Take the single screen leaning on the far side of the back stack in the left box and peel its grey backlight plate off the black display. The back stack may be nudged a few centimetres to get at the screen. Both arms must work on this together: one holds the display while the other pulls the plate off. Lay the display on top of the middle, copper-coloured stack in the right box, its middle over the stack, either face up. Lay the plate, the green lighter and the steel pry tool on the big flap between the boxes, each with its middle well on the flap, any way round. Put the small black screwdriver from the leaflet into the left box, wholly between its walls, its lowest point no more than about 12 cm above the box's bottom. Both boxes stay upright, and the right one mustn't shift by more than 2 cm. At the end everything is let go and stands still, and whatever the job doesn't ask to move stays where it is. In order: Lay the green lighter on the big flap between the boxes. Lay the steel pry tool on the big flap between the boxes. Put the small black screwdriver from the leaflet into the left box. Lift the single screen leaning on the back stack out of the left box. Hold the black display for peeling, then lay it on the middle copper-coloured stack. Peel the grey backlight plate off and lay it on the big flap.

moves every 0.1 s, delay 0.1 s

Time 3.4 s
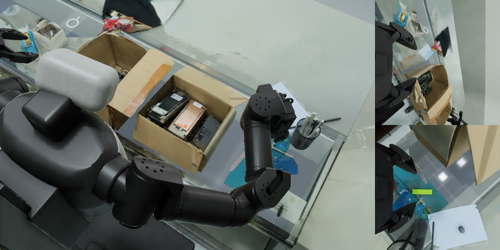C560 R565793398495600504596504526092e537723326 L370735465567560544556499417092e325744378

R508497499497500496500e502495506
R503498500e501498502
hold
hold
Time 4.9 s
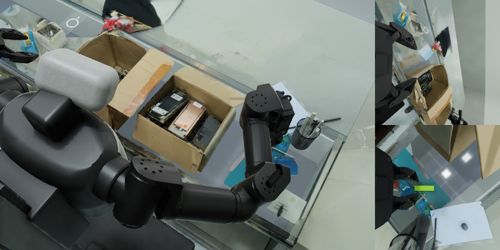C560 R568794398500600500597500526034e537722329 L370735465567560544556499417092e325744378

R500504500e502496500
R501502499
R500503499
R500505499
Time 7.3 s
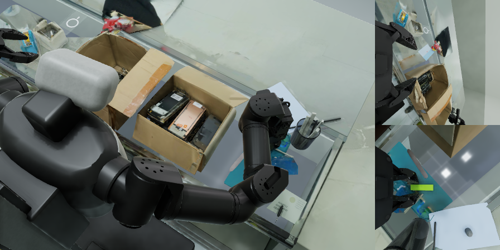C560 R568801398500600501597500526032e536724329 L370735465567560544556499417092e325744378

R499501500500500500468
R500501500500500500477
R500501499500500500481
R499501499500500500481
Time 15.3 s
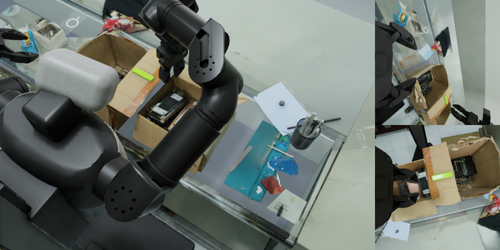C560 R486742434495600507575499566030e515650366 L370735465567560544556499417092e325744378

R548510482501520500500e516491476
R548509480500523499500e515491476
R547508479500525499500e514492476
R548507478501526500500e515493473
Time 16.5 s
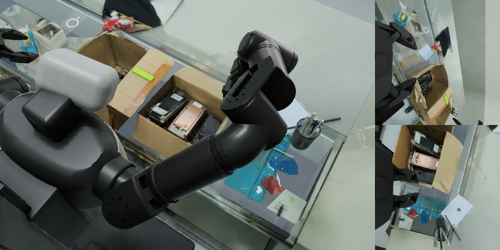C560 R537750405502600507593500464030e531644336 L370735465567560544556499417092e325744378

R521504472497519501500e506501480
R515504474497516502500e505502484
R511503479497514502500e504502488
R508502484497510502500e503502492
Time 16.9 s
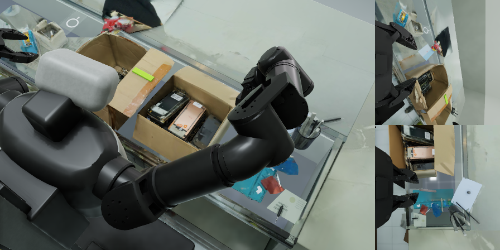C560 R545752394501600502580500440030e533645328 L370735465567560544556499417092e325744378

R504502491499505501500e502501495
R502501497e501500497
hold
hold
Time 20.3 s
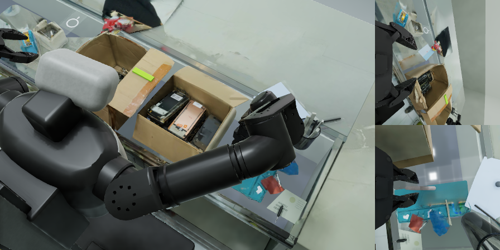C560 R546796391500600500576500435030e542668337 L370735465567560544556499417092e325744378

R500504500
R499505500
R499506500e502508498
R499505500e503507497
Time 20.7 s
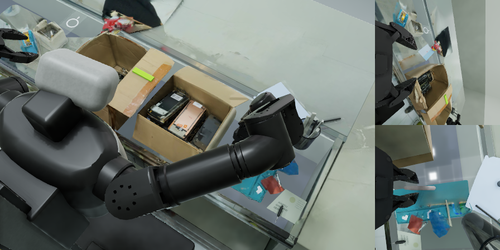C560 R546797391500600500576500435030e542669337 L370735465567560544556499417092e325744378

R499505499
R499505499
R499505499
R499504500
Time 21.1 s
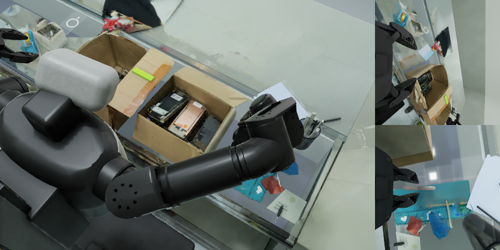C560 R546799391500600500576500435030e542671337 L370735465567560544556499417092e325744378

R500504500
R500504500
R499505500
R499505500
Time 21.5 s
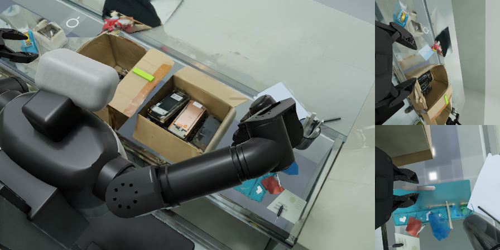C560 R546800391500600500576500435030e542671337 L370735465567560544556499417092e325744378

R499505499
R500505500
R499505500
R500500500
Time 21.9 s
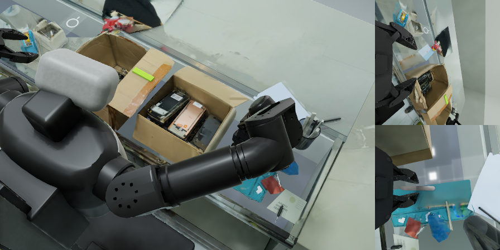C560 R546801392500600500576500435031e542672338 L370735465567560544556499417092e325744378

R500500500
hold
hold
R499501499500500500468
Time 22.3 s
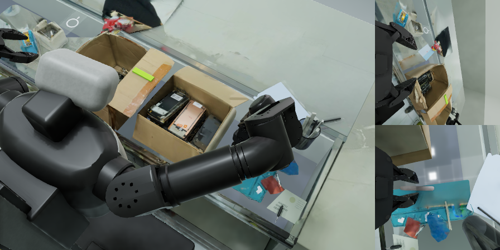C560 R547801392500600500576500435031e542672338 L370735465567560544556499417092e325744378

R499501499500500500468
R499501499500500500478
R499501498500500500485
R499501498500500500485
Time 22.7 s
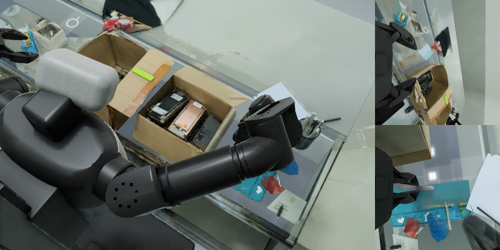C560 R547801392500600501576500435015e542672338 L370735465567560544556499417092e325744378

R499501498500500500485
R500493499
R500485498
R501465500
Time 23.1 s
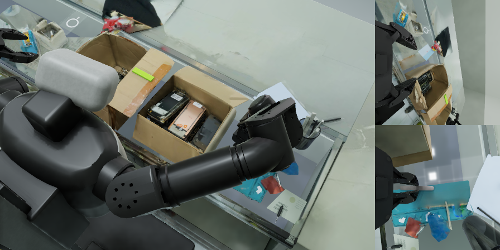C560 R546799392500600501576500435015e542670337 L370735465567560544556499417092e325744378

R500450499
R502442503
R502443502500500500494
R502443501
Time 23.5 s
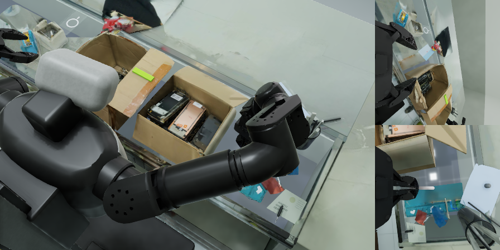C560 R545777391499600500576500435000e541661330 L370735465567560544556499417092e325744378

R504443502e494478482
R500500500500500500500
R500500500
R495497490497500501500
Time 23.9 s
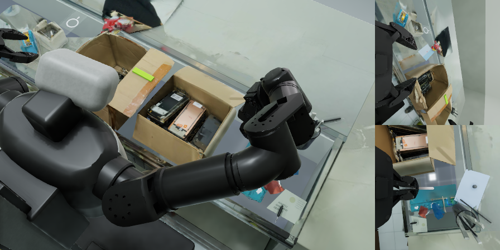C560 R546767392500600500576500435000e540656327 L370735465567560544556499417092e325744378

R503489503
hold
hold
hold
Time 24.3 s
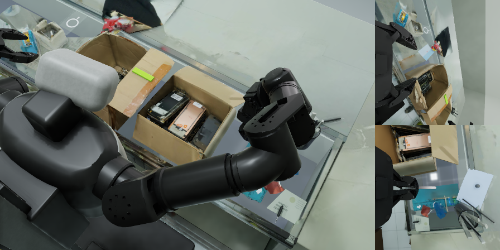C560 R546765391500600499576500435000e540656326 L370735465567560544556499417092e325744378

R499507498500500500531
R499513498500500500531
R498516497499500501525
R498516498500500501509
R499515499
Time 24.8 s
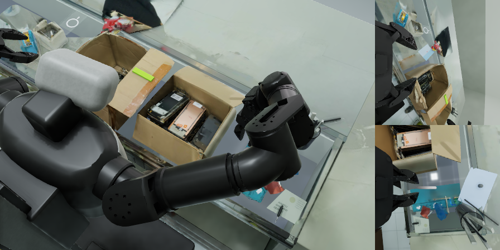C560 R546770391500600499576500435028e540657327 L370735465567560544556499417092e325744378

R497514499
R497514499
R497514499
R498515499
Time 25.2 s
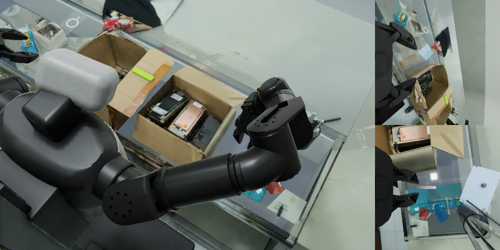C560 R545776390500600499576500435029e541660328 L370735465567560544556499417092e325744378

R498514499
R498513499
R498511500e504510498
R498510500e504510498
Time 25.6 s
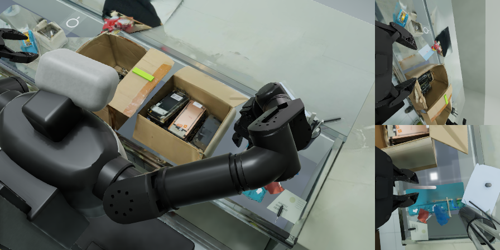C560 R545781390500600499576500435029e542662329 L370735465567560544556499417092e325744378

R498509500
R499508501
R499507501
R499507500
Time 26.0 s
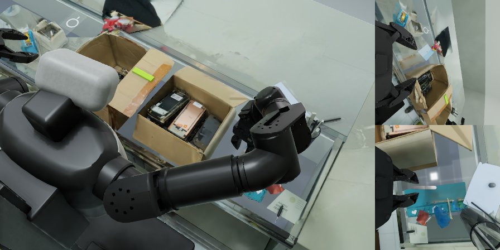C560 R544785389499600499576500435029e543665329 L370735465567560544556499417092e325744378

R499506501
R499505501
R499505501
R499505501
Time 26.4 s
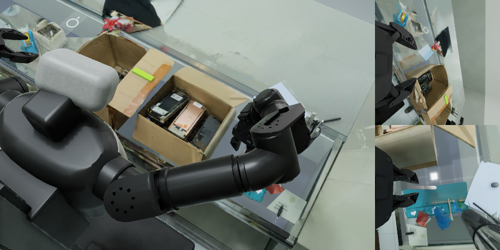C560 R544787389499600499576500435029e543666329 L370735465567560544556499417092e325744378

R499505501501499499500
R499505501e502506497
R498505500
R499505500
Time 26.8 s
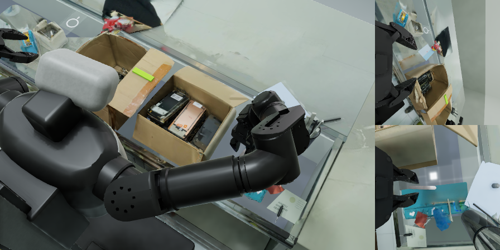C560 R544789389500600500577500436029e543668329 L370735465567560544556499417092e325744378

R500504500
R500504501
R500505501
R500504501
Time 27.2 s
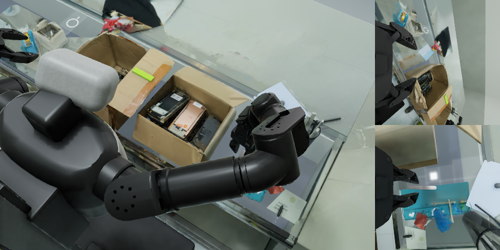C560 R544791389500600500577500436029e544669329 L370735465567560544556499417092e325744378

R500502501
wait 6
R500502500
R500504501499500499500
R500505500
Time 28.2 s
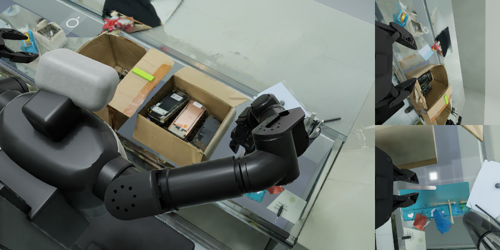C560 R544792389501600500577500436029e544669330 L370735465567560544556499417092e325744378

R500503500
R501504500
R501504501499500499500
R501505500
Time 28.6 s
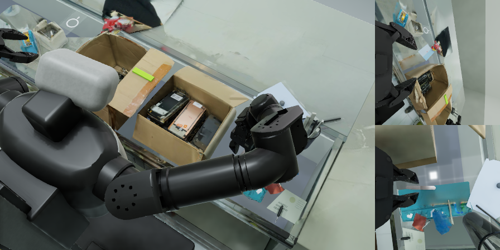C560 R544794389502600499577498436029e544670331 L370735465567560544556499417092e325744378

R501503500
R501504500
R501504500499501499500
R500505500
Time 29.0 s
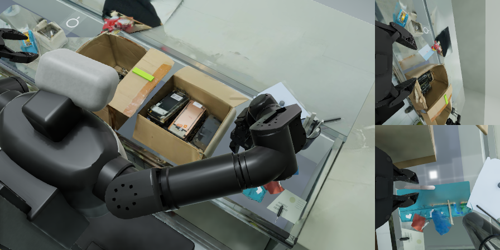C560 R545795390502600498576497436029e543671333 L370735465567560544556499417092e325744378

R500504500
R501504500
R501504500499500499500
R501504500
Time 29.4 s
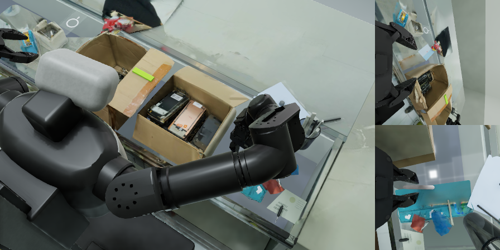C560 R545797390503600497576496435029e543672334 L370735465567560544556499417092e325744378

R500503500e501506500
R501504500e501506499
R500505500499500499500
R501505500
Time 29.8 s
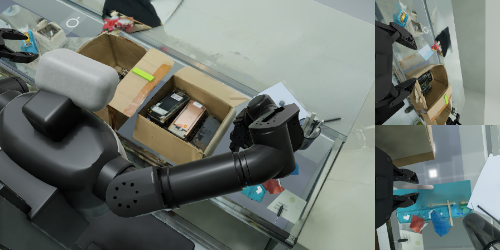C560 R546798390504600497576495435029e543673335 L370735465567560544556499417092e325744378

R500503500
R500503499
R500504500
R500504500
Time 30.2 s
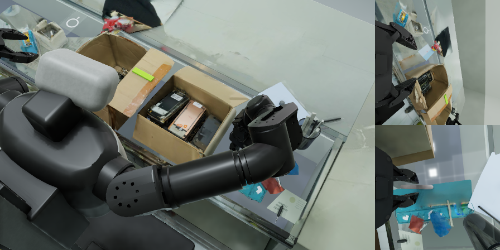C560 R546800390505600496576494435029e543674336 L370735465567560544556499417092e325744378

R500504500
R500504500
R500504499
R500503499
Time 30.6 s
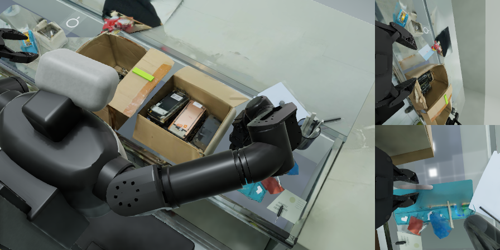C560 R546801390505600496576494436029e543675337 L370735465567560544556499417092e325744378

R500500500
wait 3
R500500500500500500470
R500500500500500500470
R499501500500500500478
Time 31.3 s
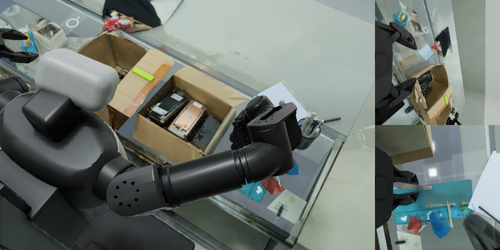C560 R546801391505600496576493435019e543675337 L370735465567560544556499417092e325744378

R499501499500500500485
R499501498500500500485
R499501498500500500485
R499493499
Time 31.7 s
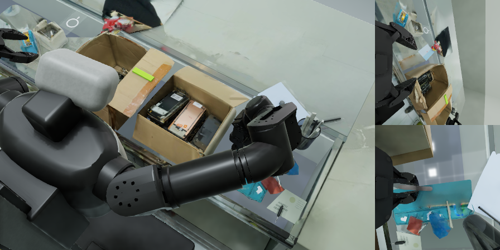C560 R546801391506600496576493435015e543674336 L370735465567560544556499417092e325744378

R499485499
R500465500
R501450499
R502442502
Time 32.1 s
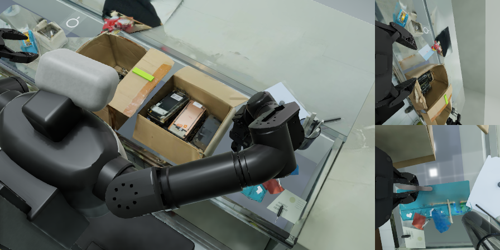C560 R545792390505600495576493436016e543670333 L370735465567560544556499417092e325744378

R502442502
R502442501
R502442501
R502443502
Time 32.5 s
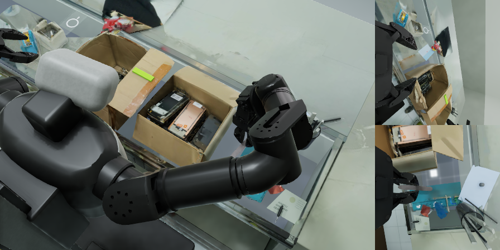C560 R545769390505600496576493436016e541660326 L370735465567560544556499417092e325744378

R502443502
R504466501
R503489501
R501500498
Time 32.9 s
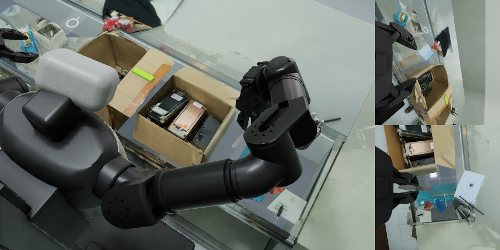C560 R545751391505600497576494435016e539653322 L370735465567560544556499417092e325744378

R500500498
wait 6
R498498505500498500490e499499505
R490493520502492498490e496495515
R477486542504484496490e491491528
R458480558506476496490e485489541
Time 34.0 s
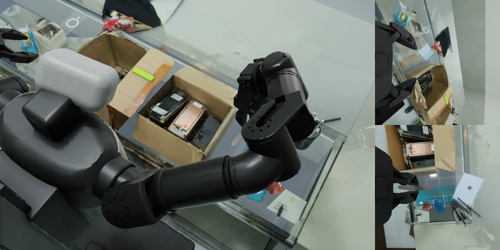C560 R543750396508600498581493441016e537651327 L370735465567560544556499417092e325744378

R437479568507469497490e479489550
R416482569507465499490e474492556
R396486563506463501490e469497558
R382490550504462503490e465502557
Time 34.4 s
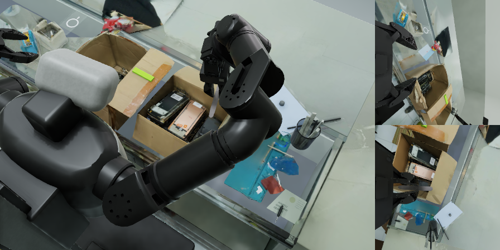C560 R516742422509599511598493481016e528647346 L370735465567560544556499417092e325744378

R376493535503463506490e463506553
R380495520502467507490e464508545
R395495506502472507490e468509535
R417495498501478507490e475508525
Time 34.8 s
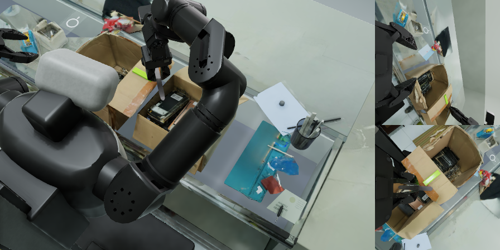C560 R468739434495599516595500530016e514649366 L370735465567560544556499417092e325744378

R450496497500487505490e484505515
R480498499500495502490e493503506
R496500501
hold
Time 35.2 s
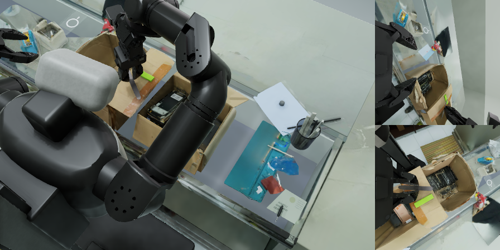C560 R451738433487598515589505545016e508651372 L370735465567560544556499417092e325744378

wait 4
R499505500
R500511500
R500515499
R500511498
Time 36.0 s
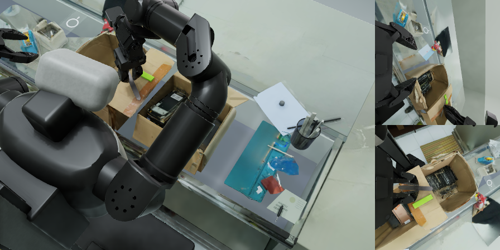C560 R450741433487598516589504546015e508653372 L370735465567560544556499417092e325744378

R501507498e506511502
R502505500e506511502
R499503499499500501514
R500501500500500501511
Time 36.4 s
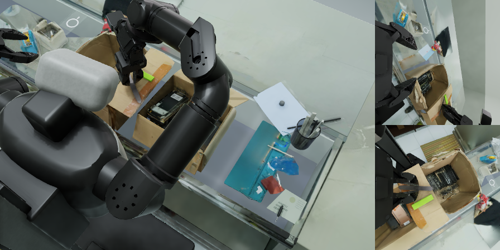C560 R451744433487598515589505546016e510656373 L370735465567560544556499417092e325744378

R500500500500501500509
hold
hold
hold
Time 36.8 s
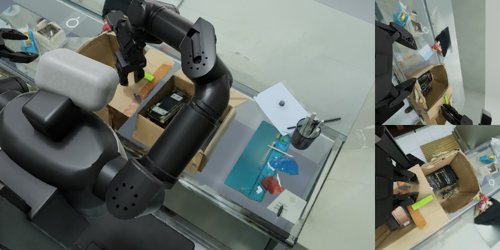C560 R450744433487598515589505545025e510656373 L370735465567560544556499417092e325744378

hold
R500492500
R500484500
R500468502
R499456502
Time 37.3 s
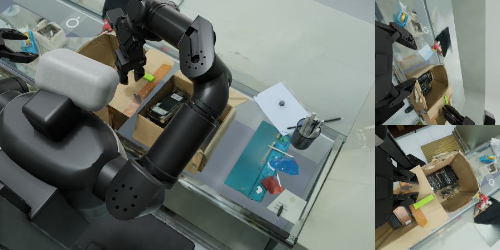C560 R451740432488598514589505545025e509654373 L370735465567560544556499417092e325744378

R499468503
R500488503
hold
hold
